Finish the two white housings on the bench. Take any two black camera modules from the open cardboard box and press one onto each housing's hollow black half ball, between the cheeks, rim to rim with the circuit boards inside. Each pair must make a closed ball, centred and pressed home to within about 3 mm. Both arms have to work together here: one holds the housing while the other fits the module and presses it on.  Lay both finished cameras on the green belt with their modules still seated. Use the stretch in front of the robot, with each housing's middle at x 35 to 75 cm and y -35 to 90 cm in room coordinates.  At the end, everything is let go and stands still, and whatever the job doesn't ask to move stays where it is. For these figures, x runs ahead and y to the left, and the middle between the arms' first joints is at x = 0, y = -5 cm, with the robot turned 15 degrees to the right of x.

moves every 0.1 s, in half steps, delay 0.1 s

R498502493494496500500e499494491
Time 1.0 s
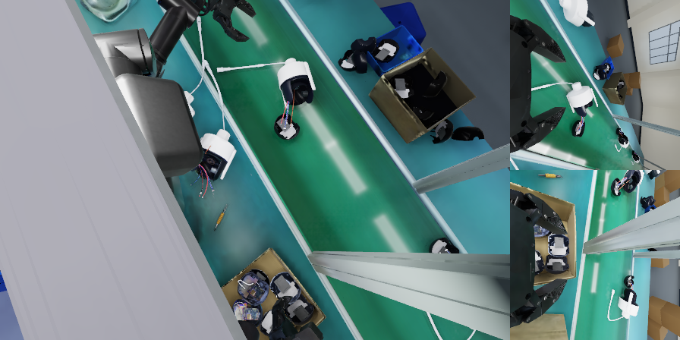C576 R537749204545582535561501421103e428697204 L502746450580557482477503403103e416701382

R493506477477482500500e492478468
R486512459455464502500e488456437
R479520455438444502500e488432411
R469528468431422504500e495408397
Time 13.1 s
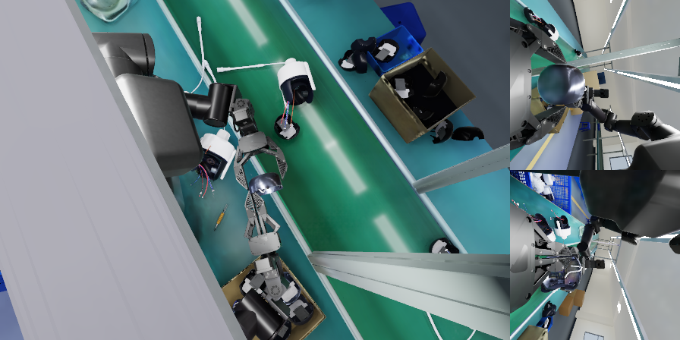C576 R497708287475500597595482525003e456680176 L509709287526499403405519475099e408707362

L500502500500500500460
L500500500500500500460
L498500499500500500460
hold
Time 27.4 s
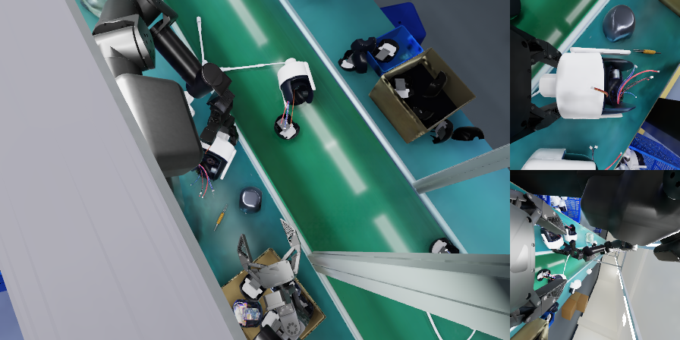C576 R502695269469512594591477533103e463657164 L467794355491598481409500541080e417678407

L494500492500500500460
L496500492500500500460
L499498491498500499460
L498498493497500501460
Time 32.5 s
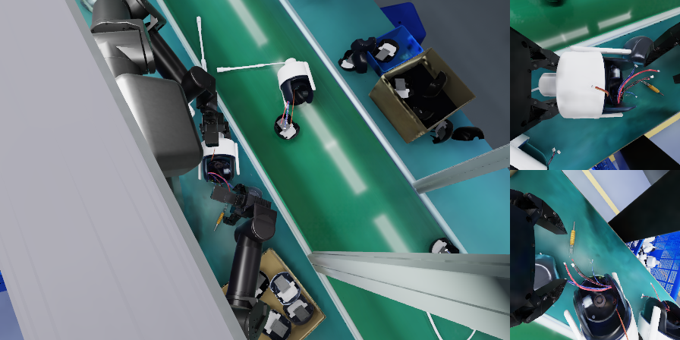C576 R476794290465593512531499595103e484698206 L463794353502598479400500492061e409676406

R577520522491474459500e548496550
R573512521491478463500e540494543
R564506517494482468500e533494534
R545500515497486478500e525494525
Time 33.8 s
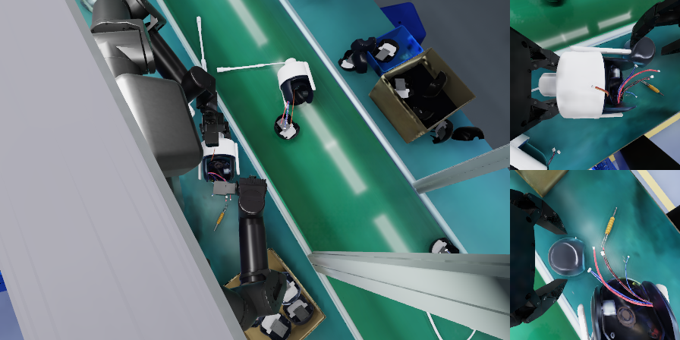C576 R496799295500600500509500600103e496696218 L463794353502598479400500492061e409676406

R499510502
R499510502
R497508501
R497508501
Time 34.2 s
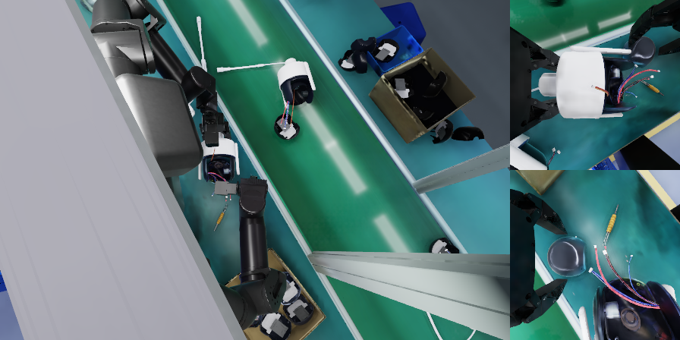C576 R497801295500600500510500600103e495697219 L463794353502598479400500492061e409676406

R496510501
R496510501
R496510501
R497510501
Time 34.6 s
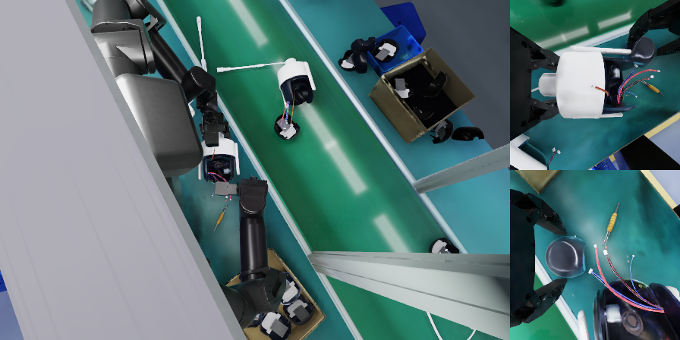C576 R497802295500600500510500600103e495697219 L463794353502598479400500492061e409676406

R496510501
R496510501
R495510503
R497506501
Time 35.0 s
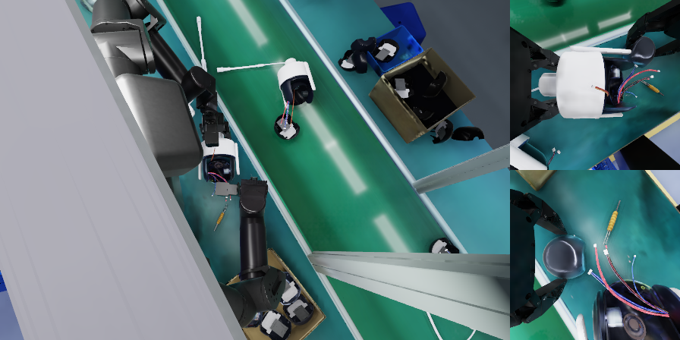C576 R497804295500600500510500600103e495698220 L463794353502598479400500492061e409676406

R496502501
R496500501
hold
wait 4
R499500502501500498460
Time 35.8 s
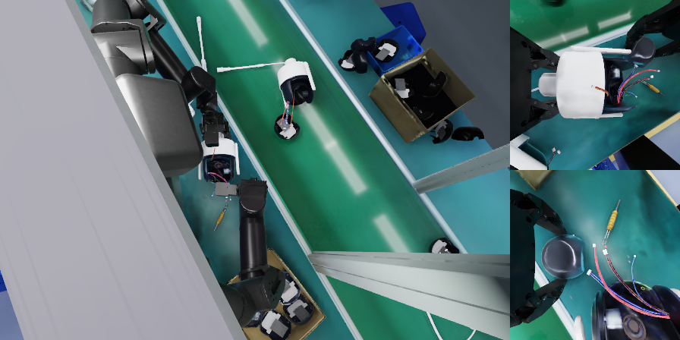C576 R497805295500600500510500600103e495698220 L463794353502598479400500492061e409676406

R499500502501500498460
R498500499498500499460
R500500500498500499460
R500500500500500500460
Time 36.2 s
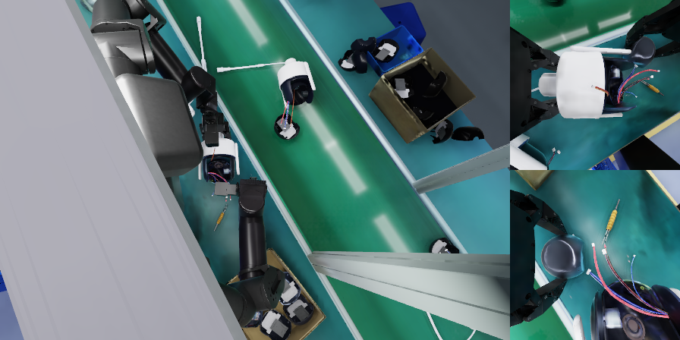C576 R497805295500600500510500600102e494698220 L463794353502598479400500492061e409676406

hold
hold
R496474499502500501490
R492448499506500500490
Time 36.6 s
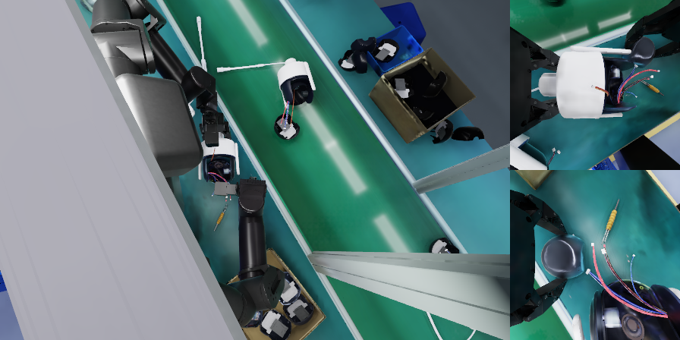C576 R496804295500600500509500600102e494697219 L463794353502598479400500492061e409676406

R475446506523496501490
R459460507533494503490
R451470496534494505490
R448470499534494505490
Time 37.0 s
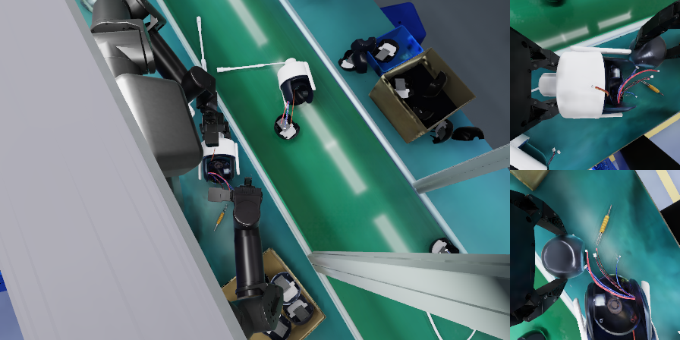C576 R491795297499599517507483598102e493694208 L463794353502598479400500492061e409676406

R448470497534494505490
R448470499536494506490
R449472495535494503490
R448470497533494503490
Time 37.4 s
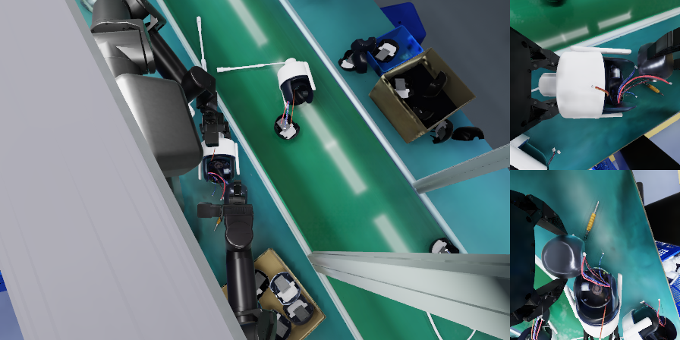C576 R482789298495590543504457590102e489689195 L463794353502598479400500492061e409676406

R447468505530494504490
R452466516530494506490
R461464533524496504490
R472464545516498503490
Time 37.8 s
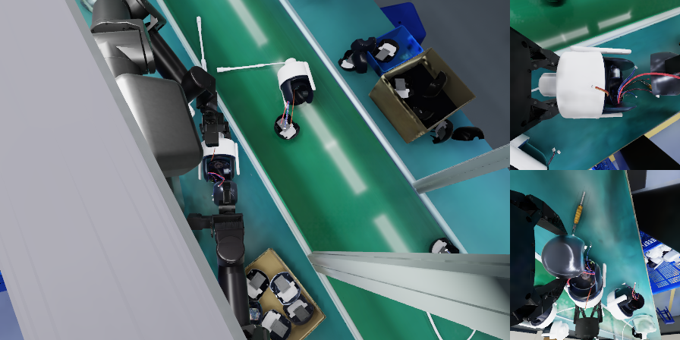C576 R472782300491579561502439579102e486685189 L463794353502598479400500492061e409676406

R476460559514498503490
R479458561515496501490
R488474536508498501490
R495490515
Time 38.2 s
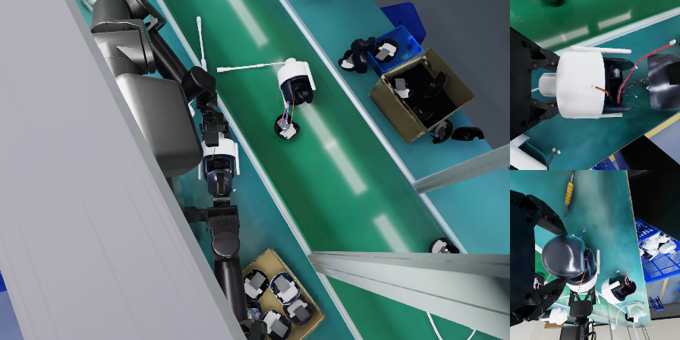C576 R468776309489573568501432573102e485687191 L463794353502598479400500492061e409676406

R501496504
R501496504
R501498503
R501498503
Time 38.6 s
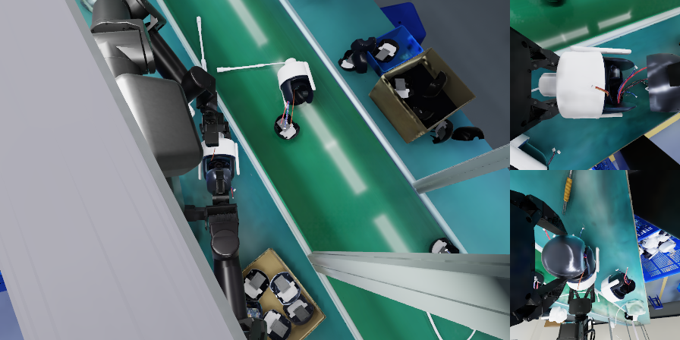C576 R468775310489573568501432573102e485688191 L463794353502598479400500492061e409676406

hold
hold
hold
hold
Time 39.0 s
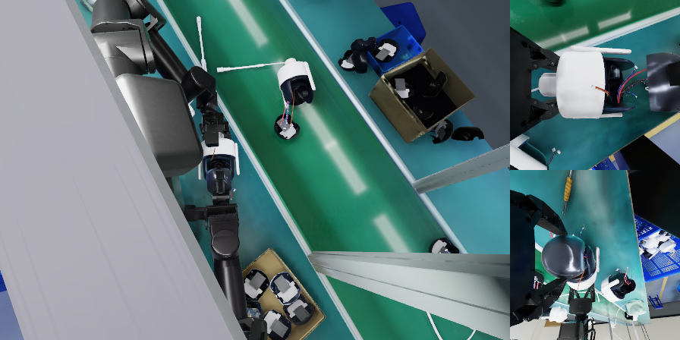C576 R468775310489572568501432573102e485688191 L463794353502598479400500492061e409676406

hold
R499506504
R499512508
R499516508502500501490
R500518506
R498520506
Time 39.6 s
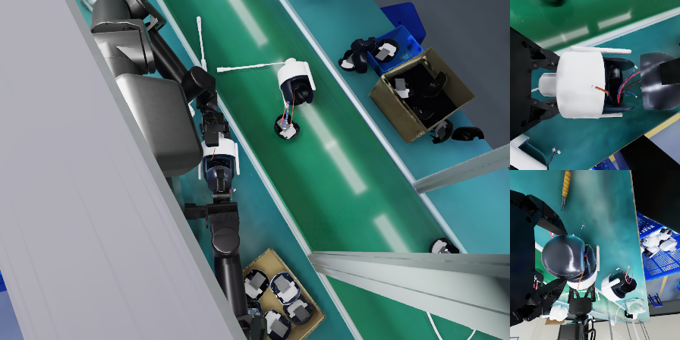C576 R468777313489571569501430572102e485689193 L463794353502598479400500492061e409676406

R496518507
R495516509
R496516507
R497516509
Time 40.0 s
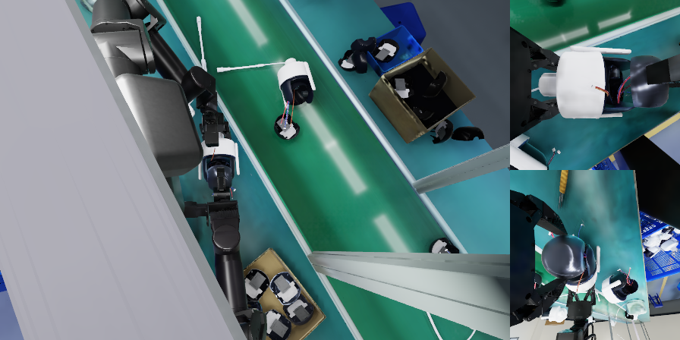C576 R468779314489571569502431572102e485691195 L463794353502598479400500492061e409676406

R495518509
R495516509
R495516509
R498510506
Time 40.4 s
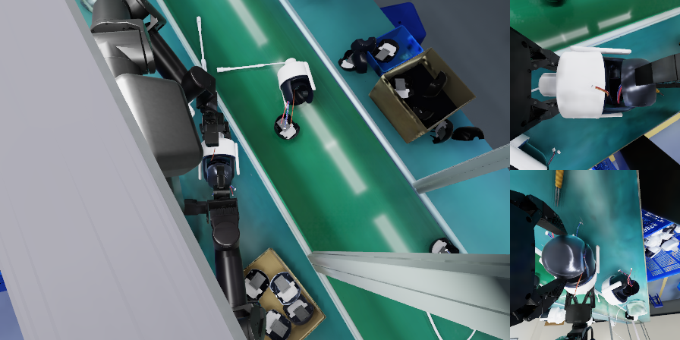C576 R467782316489571569502431572102e485693198 L463794353502598479400500492061e409676406

R498510506
R496512505
R496512505
R497510503
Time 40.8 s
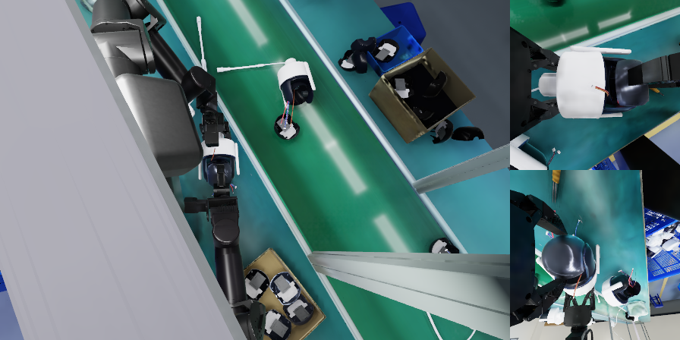C576 R467784318489571569502431572102e485694200 L463794353502598479400500492061e409676406

R497510503
R497510503
R497510503
R499508502
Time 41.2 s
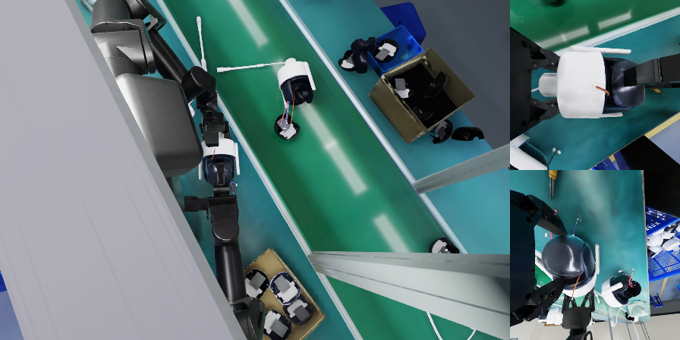C576 R466785320489571569502430572102e485695201 L463794353502598479400500492061e409676406

R499508502
R499510502
R499508502
R499508502
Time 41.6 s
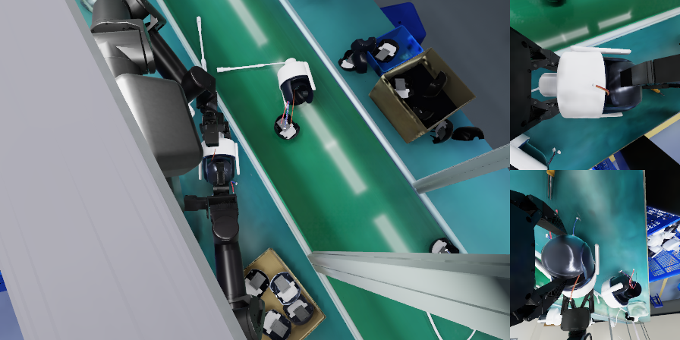C576 R466786321489571569502430572102e484696202 L463794353502598479400500492061e409676406

R499510502
R499508502
R499510502
R500500500
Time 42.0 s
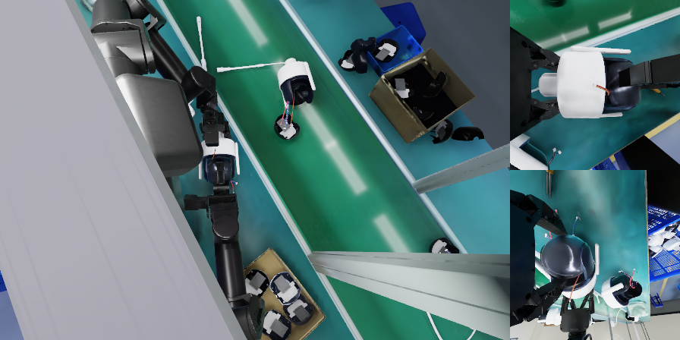C576 R466786321489571569502430572102e484696203 L463794354502598479400500492061e409676406

R500500500
hold
hold
hold
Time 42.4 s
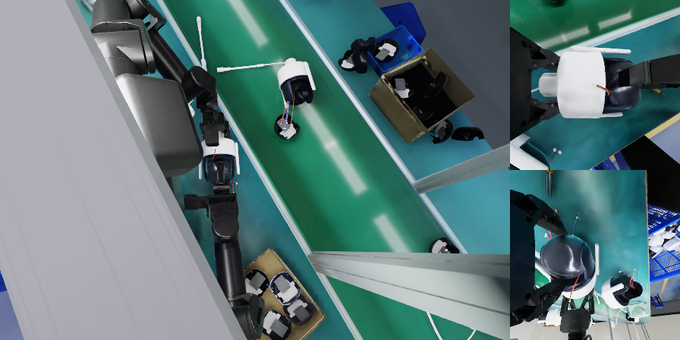C576 R466786321489571569502431572102e484697203 L463794354502598479400500492061e409676407

R498502499500500500514
R499502497
R507470468
R510440438
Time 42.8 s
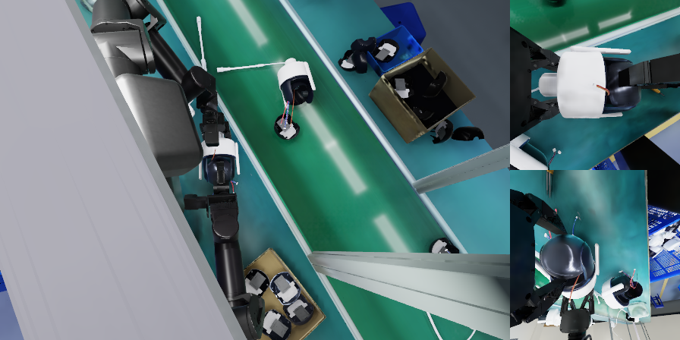C576 R466785321489571569502430572103e485695202 L463794353502598479400500492061e409676406

R527434420490502499500
R538438420484502499500
R547436425480502495500
R552442421474504495500
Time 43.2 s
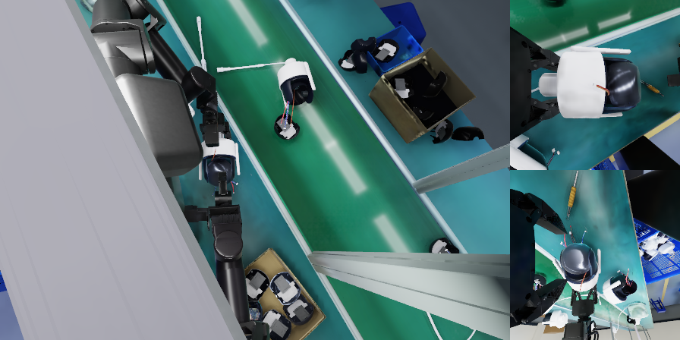C576 R471773306489577563502437577103e487685189 L463794353502598478400500492061e409677406

R554442423474504495500
R558442423475504494500
R558444423474504495500
R555442424474504495500
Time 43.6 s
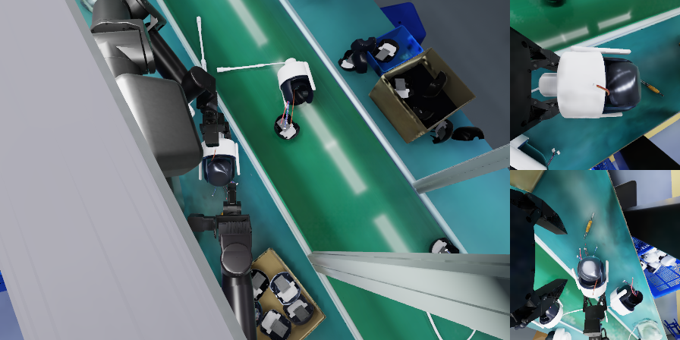C576 R480762289492588547504453588103e489672180 L463794353502598478400500492061e409677406

R557442424473502493500
R555442424473502493500
R557442424475504494500
R558442423475504494500
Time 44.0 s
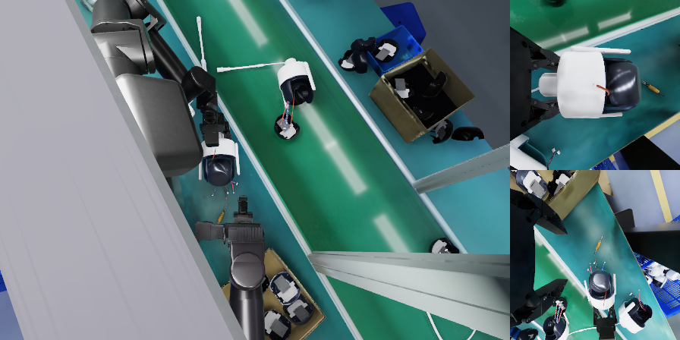C576 R490751273495596529505472596103e490660174 L463794353502598478400500492061e409677406

R560442423473504493500
R560442423473504493500
R560442423475504494500
R561442421475504494500
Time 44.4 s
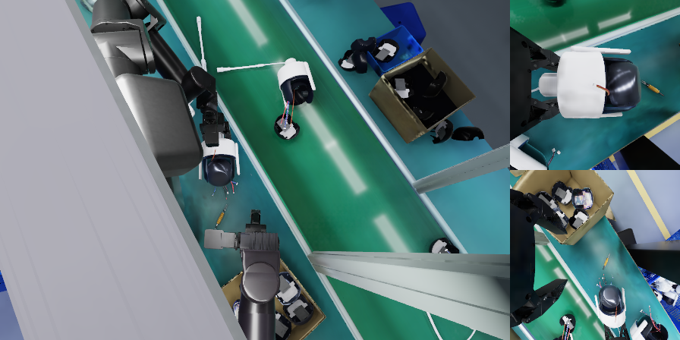C576 R500739257497600509507491599103e489650170 L463794353502598478400500492061e409677406

R541464455485502495500
R520488486495500496500
R503500497
hold
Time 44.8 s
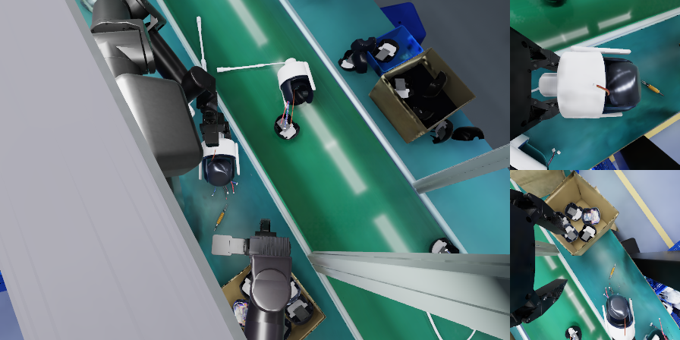C576 R505733249500600501507499600103e488645169 L463794353502598478400500492061e409677406

hold
R503500497
hold
hold
